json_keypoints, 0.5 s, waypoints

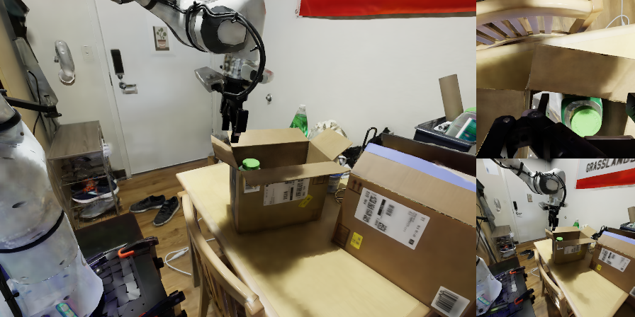R 470 77 324, -9 9 -99, 24 97 7, 75. Camera 120 -470 602, 51 72 -48, 83 -56 3
{"arm": {"points": [481.3, 65.5, 443.2, 459.1, 30.8, 320.9, 481.6, 122.9, 327.6]}}

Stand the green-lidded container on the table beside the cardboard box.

{"arm": {"points": [571.6, 24.9, 399.2, 515.1, 29.7, 283.3, 588.4, 89.9, 289.0]}}
